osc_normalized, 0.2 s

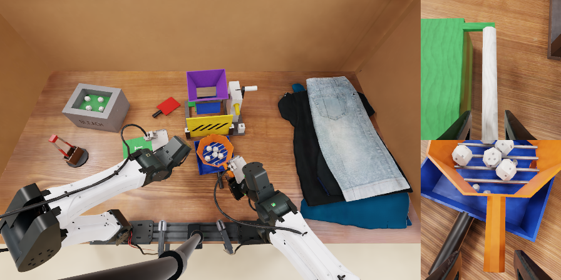R 186 -133 68, 58 40 -71, 56 -83 -1, 39. L 258 115 108, 61 17 -78, 25 -97 -1, 26. Camera -48 -50 805, 46 0 -89, 0 -100 0

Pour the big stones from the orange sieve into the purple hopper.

[0.025, 0.016, -0.034, 0.002, -0.001, -0.009, 0.14, 0.000, 0.000, 0.000, 0.000, 0.000, 0.000, 0.43]
